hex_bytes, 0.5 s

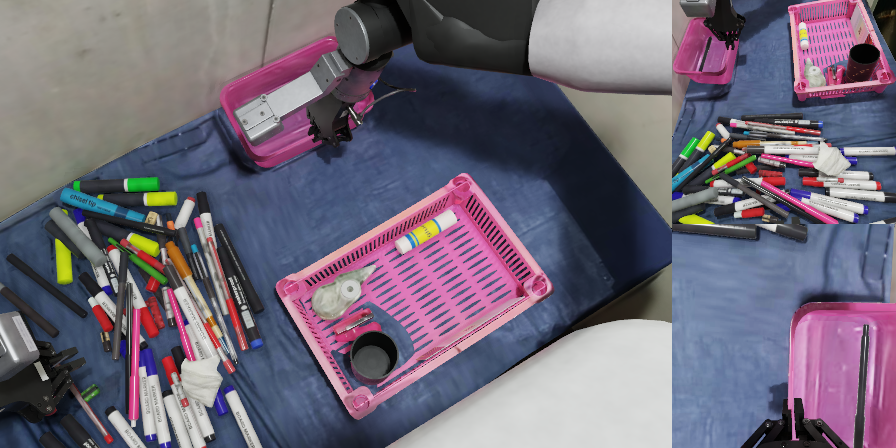R -26 830 444, -26 97 4, -47 -16 87, 2. L -284 731 119, 46 78 43, 52 15 -84, 6. Camera 900, 0 94 35, 100 0 0

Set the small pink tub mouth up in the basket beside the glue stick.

7E84E86028777FE7F6FFF800800800800800800EBE
